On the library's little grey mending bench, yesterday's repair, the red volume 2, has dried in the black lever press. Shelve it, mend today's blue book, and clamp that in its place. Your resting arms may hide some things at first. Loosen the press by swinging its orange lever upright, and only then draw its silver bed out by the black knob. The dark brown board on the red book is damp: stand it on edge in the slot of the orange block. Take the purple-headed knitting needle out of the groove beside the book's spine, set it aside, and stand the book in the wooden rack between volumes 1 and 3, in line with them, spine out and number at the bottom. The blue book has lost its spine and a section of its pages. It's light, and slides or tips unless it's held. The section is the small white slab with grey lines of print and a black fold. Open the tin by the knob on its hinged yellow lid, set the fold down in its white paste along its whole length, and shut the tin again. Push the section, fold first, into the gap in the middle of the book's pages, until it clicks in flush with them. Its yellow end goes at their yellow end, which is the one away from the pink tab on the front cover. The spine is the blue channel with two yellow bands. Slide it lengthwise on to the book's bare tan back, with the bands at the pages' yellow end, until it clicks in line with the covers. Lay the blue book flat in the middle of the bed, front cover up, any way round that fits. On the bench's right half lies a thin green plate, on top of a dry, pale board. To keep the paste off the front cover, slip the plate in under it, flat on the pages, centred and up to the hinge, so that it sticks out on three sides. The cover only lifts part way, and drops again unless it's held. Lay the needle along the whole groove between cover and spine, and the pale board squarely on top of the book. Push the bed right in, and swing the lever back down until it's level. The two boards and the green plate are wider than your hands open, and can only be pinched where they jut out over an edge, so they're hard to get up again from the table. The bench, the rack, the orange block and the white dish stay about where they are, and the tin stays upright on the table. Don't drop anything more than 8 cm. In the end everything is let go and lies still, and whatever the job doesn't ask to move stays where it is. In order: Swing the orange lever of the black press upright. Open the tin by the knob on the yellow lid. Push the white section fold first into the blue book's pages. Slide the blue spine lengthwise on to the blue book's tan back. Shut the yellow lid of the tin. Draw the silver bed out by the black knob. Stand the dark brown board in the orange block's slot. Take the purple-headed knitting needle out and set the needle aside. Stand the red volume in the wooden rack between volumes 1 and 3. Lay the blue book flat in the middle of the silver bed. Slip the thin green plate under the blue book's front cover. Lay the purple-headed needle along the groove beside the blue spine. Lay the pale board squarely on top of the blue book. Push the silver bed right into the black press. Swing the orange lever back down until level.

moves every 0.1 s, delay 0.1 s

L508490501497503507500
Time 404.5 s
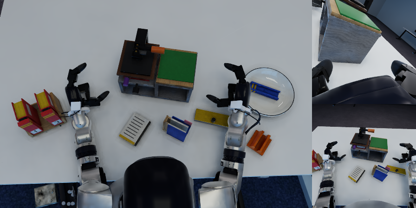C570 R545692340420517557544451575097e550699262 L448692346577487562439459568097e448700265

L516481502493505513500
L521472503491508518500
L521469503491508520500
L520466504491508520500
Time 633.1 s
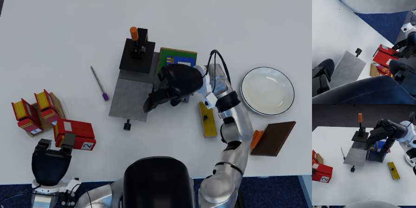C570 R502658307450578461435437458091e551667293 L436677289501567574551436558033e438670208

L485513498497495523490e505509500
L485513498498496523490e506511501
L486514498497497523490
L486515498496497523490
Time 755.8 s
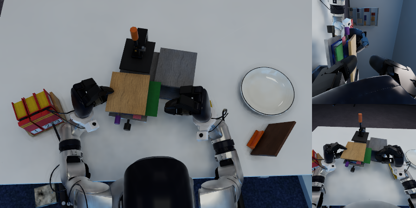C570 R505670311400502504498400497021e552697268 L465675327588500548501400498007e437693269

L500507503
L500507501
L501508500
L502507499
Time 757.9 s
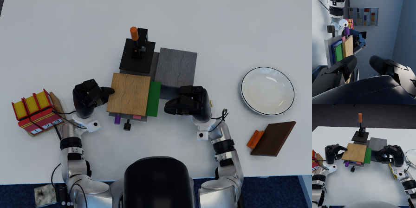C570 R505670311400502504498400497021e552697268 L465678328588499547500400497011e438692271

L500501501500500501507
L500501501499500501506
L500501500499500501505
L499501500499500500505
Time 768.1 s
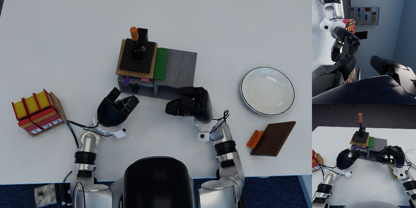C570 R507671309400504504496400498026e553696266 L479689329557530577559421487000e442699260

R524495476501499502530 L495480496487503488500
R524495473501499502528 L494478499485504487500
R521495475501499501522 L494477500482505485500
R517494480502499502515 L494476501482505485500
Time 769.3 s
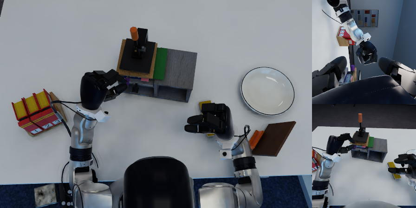C570 R519670298400503503497400498054e562693254 L475668331582533547516409537008e442697265

R502499500500500500505 L499485507480505487515
R501499500500500500505 L498486508480505487512
L499486509479505487515
L499487510479504487513
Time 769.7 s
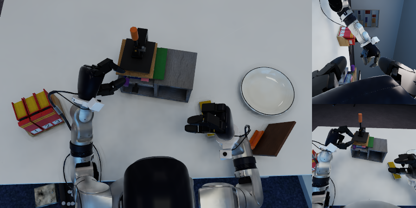C570 R519670298400503503497400498054e562693254 L474662334589529535504418557018e443695270

L499488511479504488515
L499489511479504488513
L499490512479504488515
L499491513478503488513
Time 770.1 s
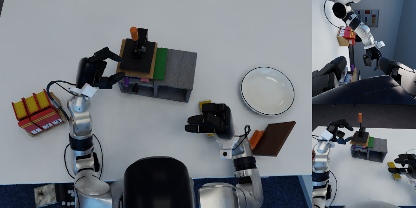C570 R519670298400503503497400498054e562693254 L474657337595521525495433574027e444692277

L500492515478503488516
L500492515478502487514
L501492516478502487511
L501493517478502487509
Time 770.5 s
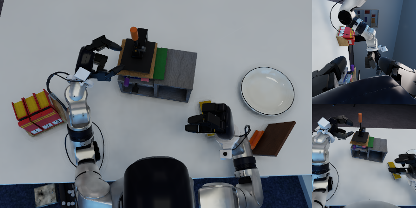C570 R520670298400503503497400498054e562693254 L473653342598511518489454588037e445686283

L502493518478502488507
L502494518479501488506
L502497513485501492505
L503499511488500493505
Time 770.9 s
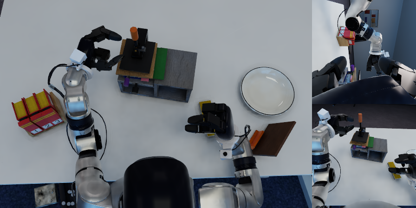C570 R520670298400503503497400498054e562693254 L474649347599499516485478596040e447679289

L503498510490500495505
L504496510491500495505
L503497509492500496505
L504497508494500496505
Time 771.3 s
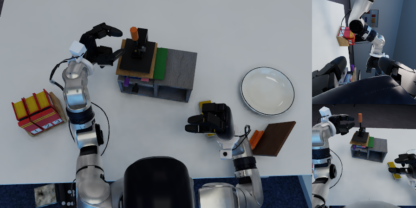C570 R520670298400503503497400498054e562693254 L474649351598493516483491598040e449675292

L506496507495500497505
L508496507496500497505
L506497505497500498505
L504498503499500500505
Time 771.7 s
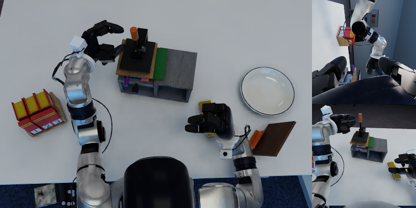C570 R520670298400503503497400498054e562693254 L475648353598489517482498598040e451673293

L503498501500500501505
L504497500501501501505
L503497500501500501505
L504497500501501501505
L504497500501501501505
L503497500501501501505
L503497500501500502505
L503497500501500502505
L503497500501500502505
L503497500501501501505
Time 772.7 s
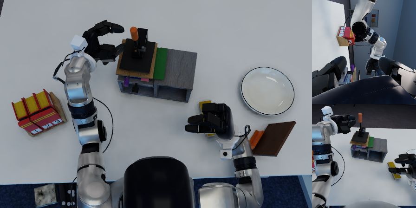C570 R520670298400503503497400498054e562693254 L475648353598488518482500598040e451672294

L503497500
L502498500
L502498500
L502498500
L502498500
L502498500
L509497501
L515496502
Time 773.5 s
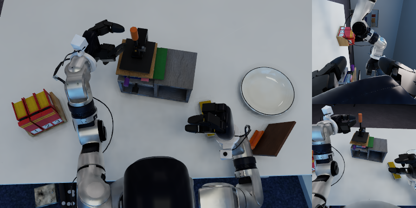C570 R520670298400503503497400498054e562693254 L476648354598488518482499598040e452672294

L516496503501500502500
L513498503
L510499503
L510499502
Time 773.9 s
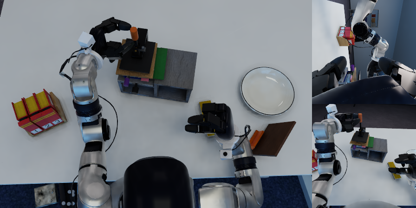C570 R520670298400503503497400498054e562693254 L480646354598489516483498599040e454671295

L510498502
L508499502
L507499502
L507499502
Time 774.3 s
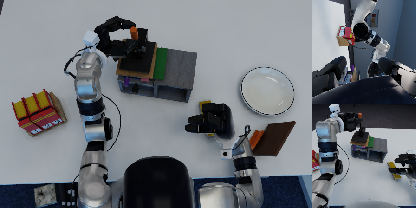C570 R520670298400503503497400498054e562693254 L483646355598489517483498599040e456670295

L506499501501500501470
L503499501501500501470
L502499500500500501479
L502500500500500501491
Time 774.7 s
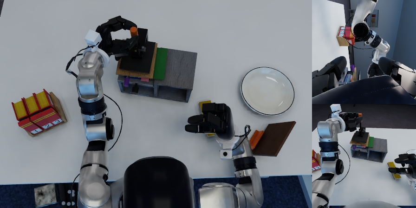C570 R520670298400503503497400498054e562693254 L484646355598489516483498599021e457670295

hold
hold
hold
L501500500500500501507
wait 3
L504500500502500506500
L508500499503499512500
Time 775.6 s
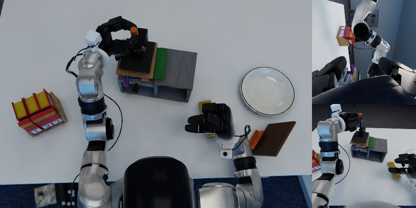C570 R520670298400503503497400498054e562693254 L484646355598490516483498599018e457670295

L511501499504499518500
L512502498505500520500
L513503498505500521500
L513504498505500521500
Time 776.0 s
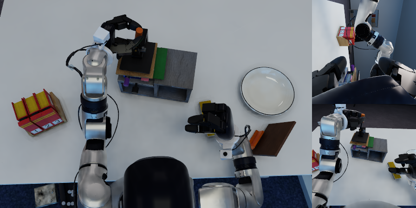C570 R520670298400503503497400498054e562693254 L488646355598510517484491598019e456667296

L513505498505500521500
L513506498505500521500
L512507498505500521500
L512508498505501521500
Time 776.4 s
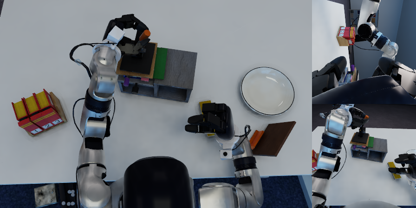C570 R520670298400503503497400498054e562693254 L492648354592534518488482598019e456663297

L511509498505501521500
L511510498505501521500
L510511499504501521500
L509511499504501521500
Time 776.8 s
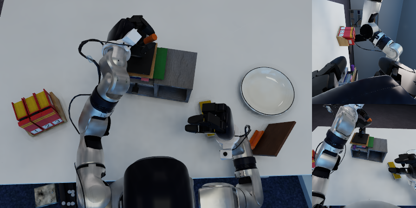C570 R520670298400503503497400498054e562693254 L495651353580557520494474596019e456660297

L508512499504501521500
L507512499505500521500
L504512500504499520500
L503512501504499520500
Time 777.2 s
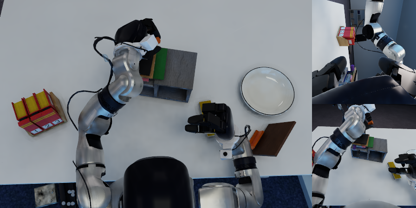C570 R520670298400503503497400498054e562693254 L498655353562575522504469595016e457657298

L501512502504499520500
L499510502504499518500
L499507502503499513500
L498506502503499511500
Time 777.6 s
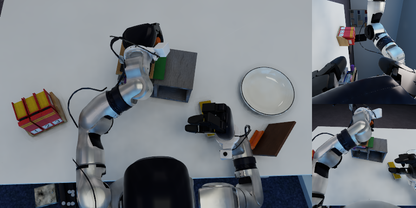C570 R520670298400503503497400498054e562693254 L499660352543587525513467594016e459654298

L498505502503499511500
L498505502503499511500
L498504502502499509500
L498504502501499508500
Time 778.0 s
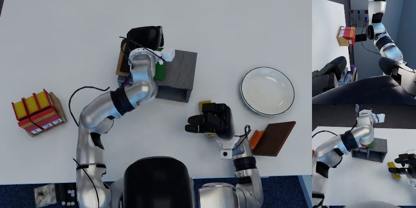C570 R520670298400503503497400498054e562693254 L499662353529591528518466592016e460653298

L498503502500499505500
L498501502
hold
hold
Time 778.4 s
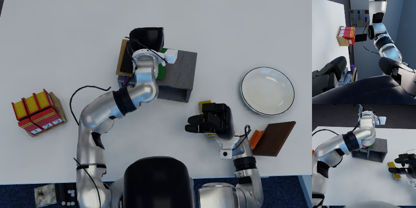C570 R520670298400503503497400498054e562693254 L499663353523593529521467592016e461652298

hold
hold
hold
hold
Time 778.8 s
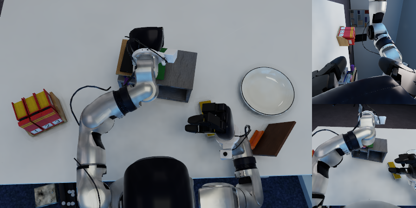C570 R520670298400503503497400498054e562693254 L499663353523593528520467592016e461652298

hold
hold
hold
L500500500501500500524
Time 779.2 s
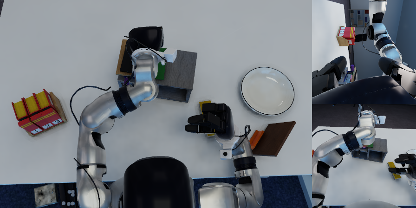C570 R520670298400503503497400498054e562693254 L499663353524593528520467592016e461653298

L500500500501500500524
L500496499500500495519
L500491499499500491513
L499488499497500485509
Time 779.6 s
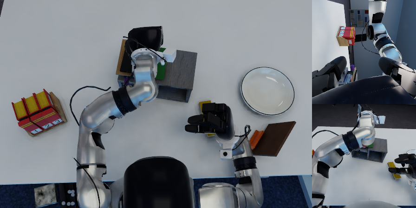C570 R520670298400503503497400498054e562693254 L499663353526592528518467592029e460653298

L498487499496500481507
L498487500496500479506
L498486500496500479506
L497486500496500480505
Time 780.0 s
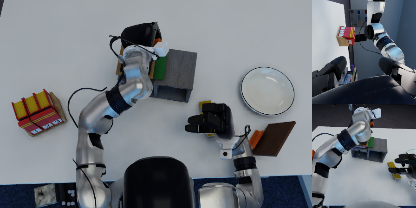C570 R520670298400503503497400498054e562693254 L498659353545586525510467594032e459655298

L497486499496501480505
L497488499497501482505
L498489499498501485505
L499493499499501491467
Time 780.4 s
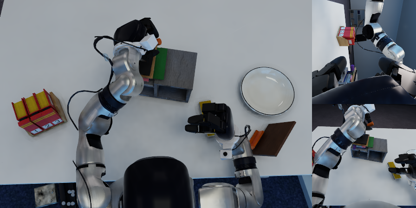C570 R520670298400503503497400498054e562693254 L496655353564574522502470595032e457657298

L501496498500501496467
L503498497500502499478
L503498498501501500485
L503498498501501500485
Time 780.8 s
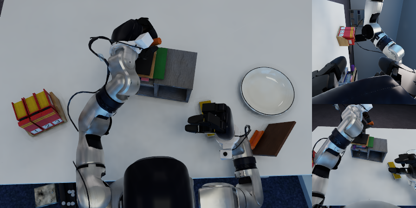C570 R520670298400503503497400498054e562693254 L496654353568570521500471596019e457658297

L503498498501501500485
L503498499
L503498499
L503498499
L503498498
L503498498
L503498498
L503498499
L503498499
L503498499
L503498499
L503498499
L503498499
L503498499
